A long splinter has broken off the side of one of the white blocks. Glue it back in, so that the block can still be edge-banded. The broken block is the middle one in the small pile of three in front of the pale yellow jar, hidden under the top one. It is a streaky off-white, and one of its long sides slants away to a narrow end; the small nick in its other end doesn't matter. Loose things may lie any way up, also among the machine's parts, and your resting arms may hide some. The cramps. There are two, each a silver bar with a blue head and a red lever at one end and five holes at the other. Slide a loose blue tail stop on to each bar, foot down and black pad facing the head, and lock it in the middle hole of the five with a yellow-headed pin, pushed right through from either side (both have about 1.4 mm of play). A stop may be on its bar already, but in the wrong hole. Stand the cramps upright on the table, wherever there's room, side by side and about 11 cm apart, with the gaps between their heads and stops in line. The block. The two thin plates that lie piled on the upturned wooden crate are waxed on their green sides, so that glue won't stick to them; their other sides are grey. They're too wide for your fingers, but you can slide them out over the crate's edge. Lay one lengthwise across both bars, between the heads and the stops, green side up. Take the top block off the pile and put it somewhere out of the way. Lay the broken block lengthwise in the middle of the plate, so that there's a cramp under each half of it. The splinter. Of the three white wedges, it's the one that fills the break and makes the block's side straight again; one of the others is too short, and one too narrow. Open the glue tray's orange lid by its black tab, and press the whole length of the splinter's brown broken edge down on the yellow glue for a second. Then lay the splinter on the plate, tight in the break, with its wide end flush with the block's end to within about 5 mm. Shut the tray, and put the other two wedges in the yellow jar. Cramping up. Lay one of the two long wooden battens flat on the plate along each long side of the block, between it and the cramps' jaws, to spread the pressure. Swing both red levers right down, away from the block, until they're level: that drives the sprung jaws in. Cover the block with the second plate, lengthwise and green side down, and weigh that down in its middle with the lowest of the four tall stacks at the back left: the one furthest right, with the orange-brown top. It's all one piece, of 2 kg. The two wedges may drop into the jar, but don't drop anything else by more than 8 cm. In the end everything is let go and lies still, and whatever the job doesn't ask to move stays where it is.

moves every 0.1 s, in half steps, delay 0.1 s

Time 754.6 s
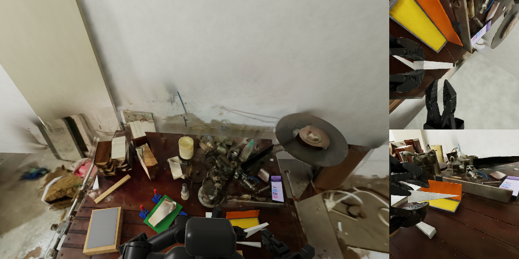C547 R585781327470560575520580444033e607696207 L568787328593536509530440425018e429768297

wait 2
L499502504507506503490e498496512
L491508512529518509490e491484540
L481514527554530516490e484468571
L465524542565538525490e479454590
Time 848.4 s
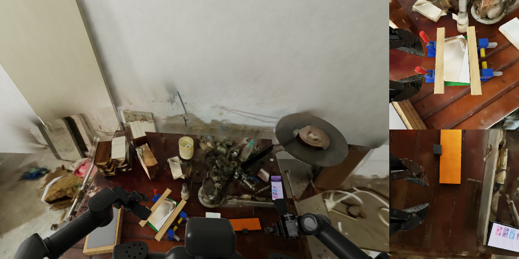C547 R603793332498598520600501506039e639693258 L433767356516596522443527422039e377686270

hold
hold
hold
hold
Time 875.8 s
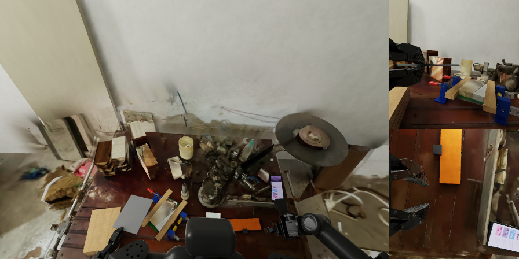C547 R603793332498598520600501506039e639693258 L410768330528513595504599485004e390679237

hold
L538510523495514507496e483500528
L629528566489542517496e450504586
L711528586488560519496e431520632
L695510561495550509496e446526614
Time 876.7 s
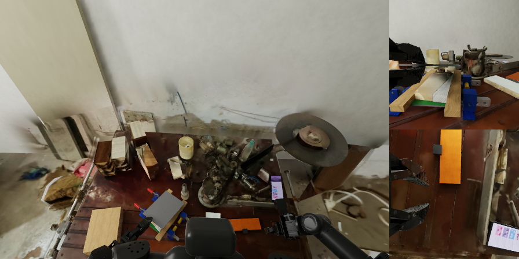C547 R603793332498598520600501506039e639693258 L444773344555525579486597480004e380683257

hold
L500522500
L500544500
L501544496501500498514
L500532496501500498506
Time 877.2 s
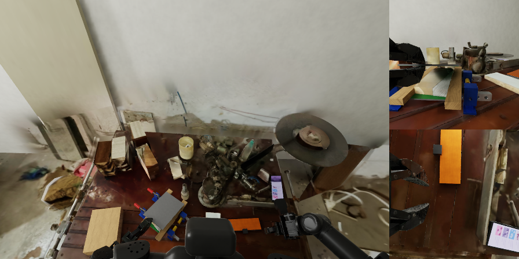C547 R603793332498598520600501506039e639693258 L444778344555524580486597480004e379686260

L498534495500500500507
L496540494
L494536487498500499505
L490530481
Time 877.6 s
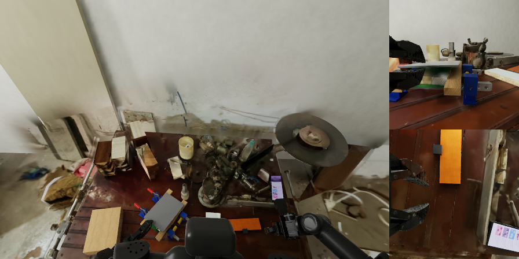C547 R603793332498598520600501506039e639693258 L443784343555524580487597481011e377692265

L486524480
L483526477
L474512462
L471486457
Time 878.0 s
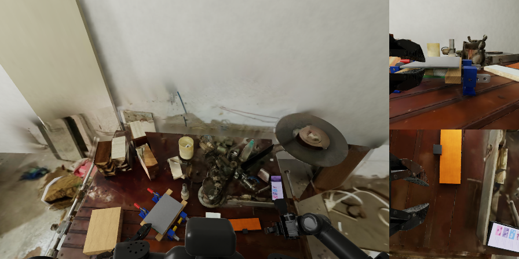C547 R603793332498598520600501506039e639693258 L441787339556523580487597481014e377692265

L470444461
L477408470
L475392471501498503540
L472394466501500503540
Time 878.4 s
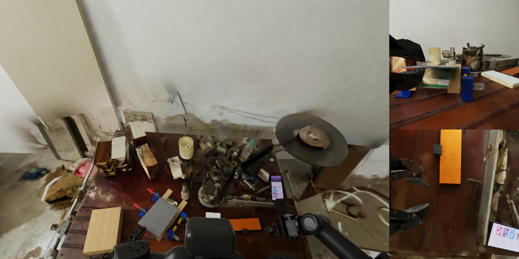C547 R603793332498598520600501506039e639693258 L436774332556524580487597480019e382679256

L482438478499500502540
L492484493499500502540
L501500498500500500540
L501502498500500500530
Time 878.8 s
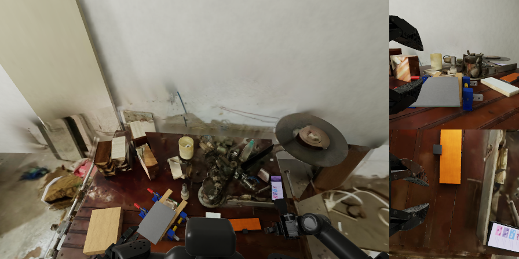C547 R603793332498598520600501506039e639693258 L433763328555524580486597481070e389666249

L499502497498500499517
L499502497498500499507
hold
hold
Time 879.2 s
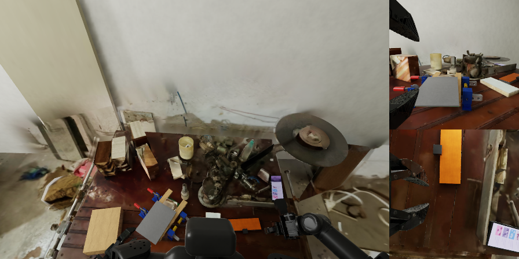C547 R603793332498598520600501506039e639693258 L433763328556524580487597480094e389666249

hold
L501504503e501502498
L503510508495504502500e501508492
L507516515492508503500e501516481
L506516524492510505500e502524473
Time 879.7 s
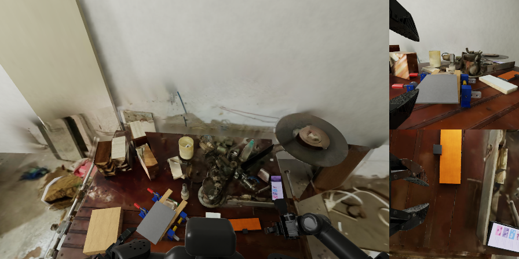C547 R603793332498598520600501506039e639693258 L434766328557527578485596477094e389667248

L505516527489512507500e501532468
L505512527488516510500e503538465
L501508526488520515500e503544465
L496502522489522517500e503550465
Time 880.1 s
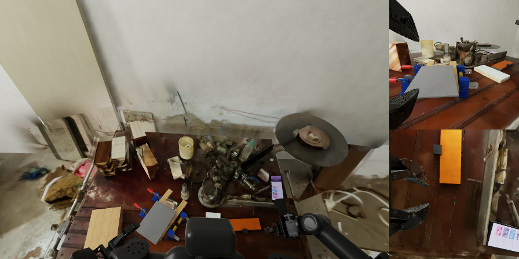C547 R603793332498598520600501506039e639693258 L436771331562540567476592468094e389674243

L491496518493522519500e502554467
L484490513494520521500e502554471
L478488507496518522500e504552474
L475486503499516521500e503548480
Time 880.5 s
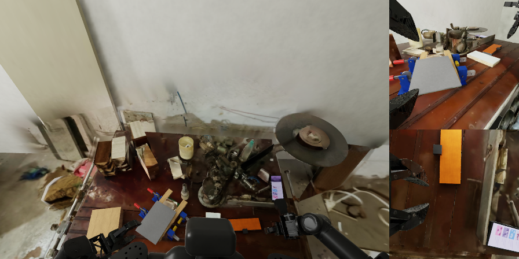C547 R603793332498598520600501506039e639693258 L434772332565555552458584464094e389683237

L476486502499514519500e501542485
L478486500499510515500e502534490
L486488503501506509500e502522494
L494492504e501510498
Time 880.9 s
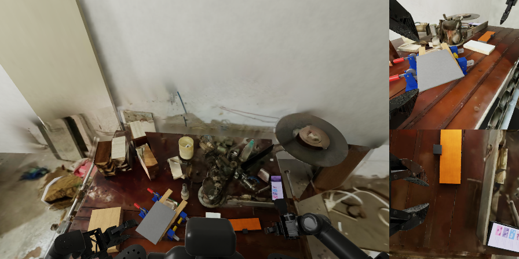C547 R603793332498598520600501506039e639693258 L430771331562564545445577467094e390690234

L499496504
hold
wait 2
L501504496499504504500e496496505
L508514484492516516500e487484523
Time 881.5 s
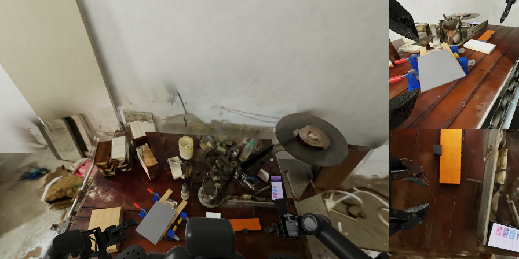C547 R603793332498598520600501506039e639693258 L429771331562565545444576467094e389691235

L515528465482534530500e473468550
L521536450477552543500e463460576
L516540442476564551500e460460596
L510536444480572554500e460466611
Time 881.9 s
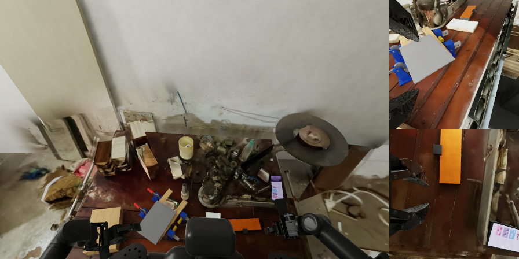C547 R603793332498598520600501506039e639693258 L430777324551583520420555478094e385686245

L505532453487576553500e466480620
L506526468494578549500e472496620
L506520485501574543500e481512613
L515512501507566533500e486524599
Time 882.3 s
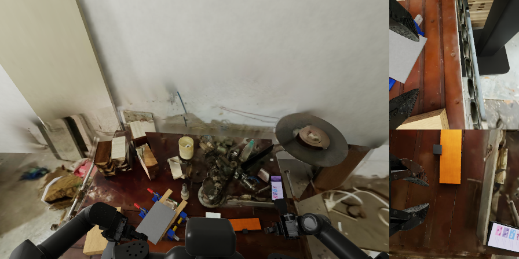C547 R603793332498598520600501506039e639693258 L429783317518598495404519522094e378683267

L520506510510554523500e492530578
L521504512511542515500e496528556
L519502507506524507500e498520533
L511502500502510501500e499510515
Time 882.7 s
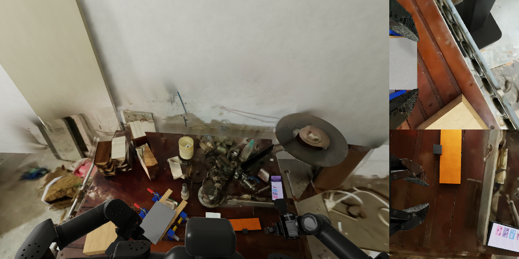C547 R603793332498598520600501506039e639693258 L432784319500600499416501554094e377688282

L504502495
L501500496
hold
hold
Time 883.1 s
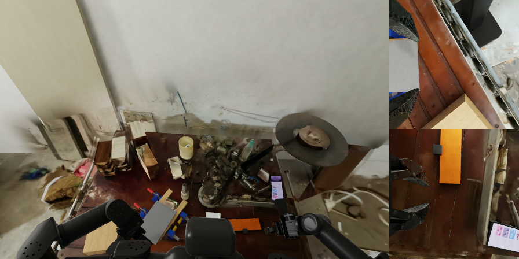C547 R603793332498598520600501506039e639693258 L433784319501600500417500556094e377689283

hold
hold
L501506498500500500460
L502514501500500500460
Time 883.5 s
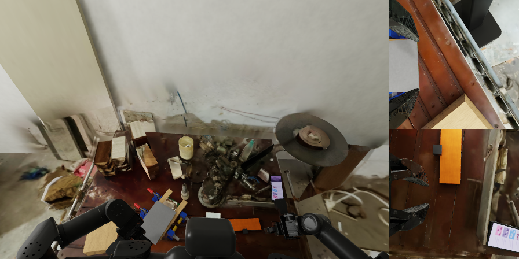C547 R603793332498598520600501506039e639693258 L432785319500600500417500556092e376689283

L503516499500500500460
L503518499498500499475
L504522500498500499490
L506526502
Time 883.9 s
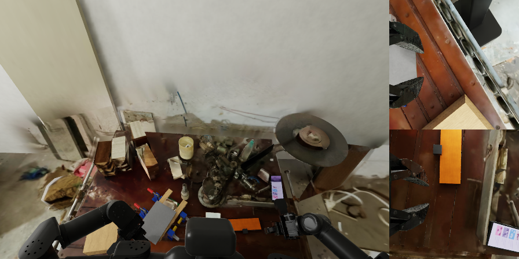C547 R603793332498598520600501506039e639693258 L433788320500600500418500557051e376690284

L510526508
L511524515
L518514522
L519506524
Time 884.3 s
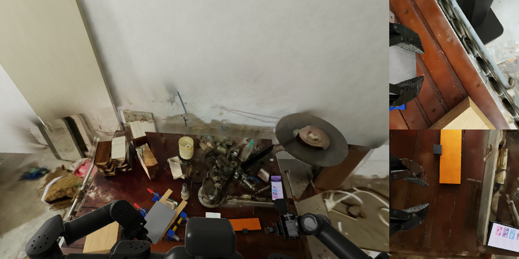C547 R603793332498598520600501506039e639693258 L434792322500600500418500557049e377695288

L521502529
L521502529
L523502530
L522500532
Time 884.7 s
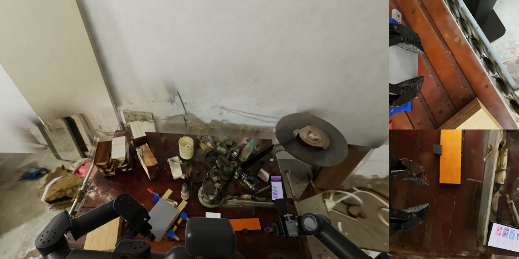C547 R603793332498598520600501506039e639693258 L438792327500600499418500557049e378703294

L522500532
L521500534
L518500526
L516500521
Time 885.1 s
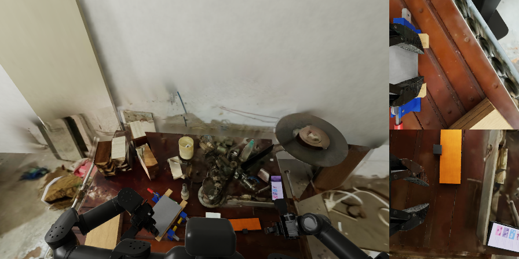C547 R603793332498598520600501506039e639693258 L442792332500600500418500557049e380710299

L508500512
L504500506
L495486496
L492474488
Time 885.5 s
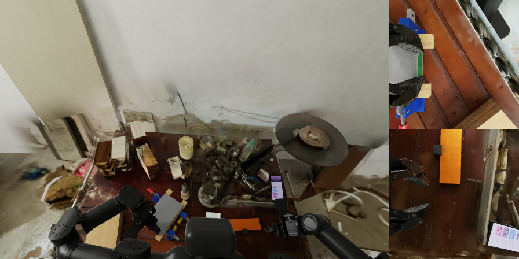C547 R603793332498598520600501506039e639693258 L443792334500600499418501557049e381711301

L490448492
L494430498
L498454506
L499484508
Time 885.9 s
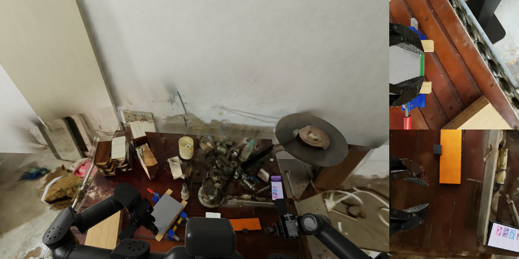C547 R603793332498598520600501506039e639693258 L442782332500600499417501556049e379707299

hold
hold
hold
hold
L500500500500500500540
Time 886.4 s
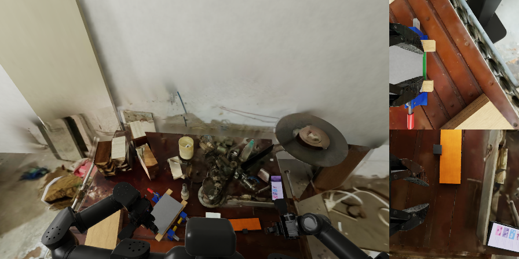C547 R603793332498598520600501506039e639693258 L442781332500600500418501557049e379707299

L500500500500500500540
L500500500500500500536
L500500500500500500519
L500500500500500500508
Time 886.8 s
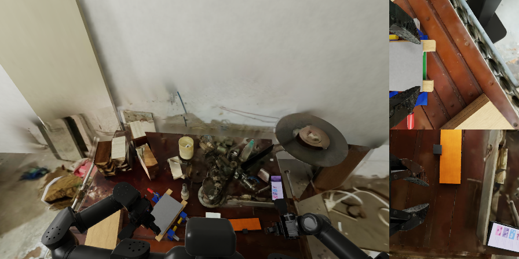C547 R603793332498598520600501506039e639693258 L442781332500600500418501557089e379707299

hold
hold
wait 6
L499500519502494501500e500502504
L500498568511480500500e505506515
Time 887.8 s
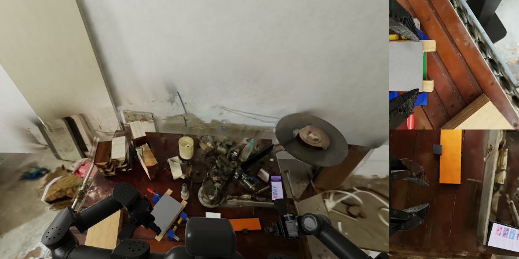C547 R603793332498598520600501506039e639693258 L442781333500600500417500556094e380707300

L498494630520462497500e511512528
L492482681527448495500e515514540
L480466713533438493500e521512551
L467450723533436491500e524504554
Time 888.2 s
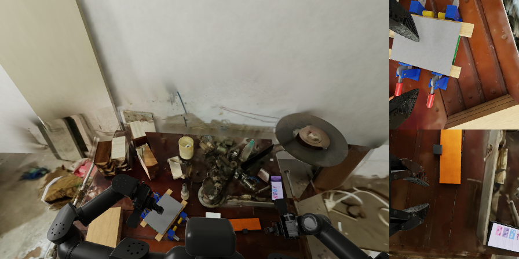C547 R603793332498598520600501506039e639693258 L440779361500599515404495529094e382709305

L457438710533438491500e528498556
L454432684531444492500e526492550
L460438639524458492500e523490541
L475458584515474495500e515492527
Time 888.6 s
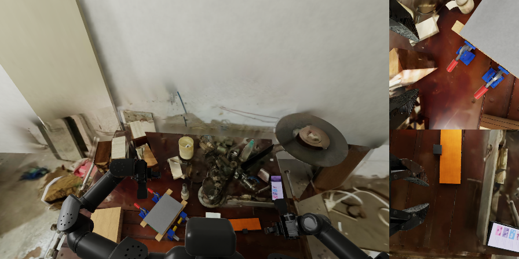C547 R603793332498598520600501506039e639693258 L432767401494593536401499487094e386709315

L489484534505490498500e508496514
L499498508
hold
hold
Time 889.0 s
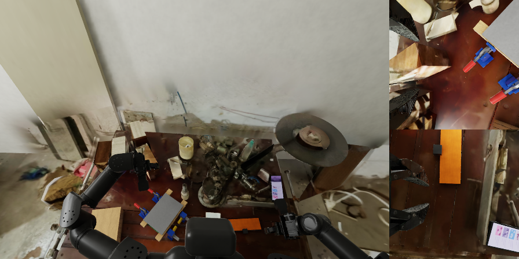C547 R603793332498598520600501506039e639693258 L429763408493592539402501480094e388708318

hold
L498504516502494501500e507504509
L490508556506482502500e524510533
L484514599507470503500e546516558
L480518621509464504500e564518573
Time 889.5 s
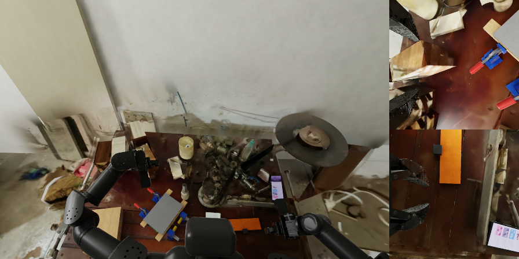C547 R603793332498598520600501506039e639693258 L427764416488590541404501471094e392709322

L481516617511462504500e571514572
L484514592509466505500e565510559
L491510557505478504500e545506538
L498504523502492501500e520502516
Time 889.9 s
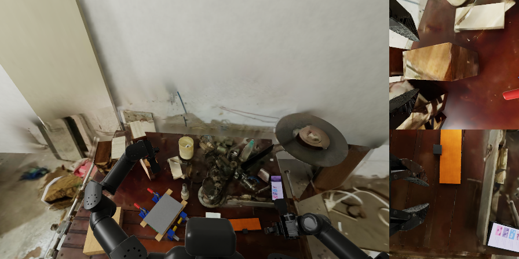C547 R603793332498598520600501506039e639693258 L424768437475587543414500449094e403712334

L498500506
hold
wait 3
L495522509
L490546515
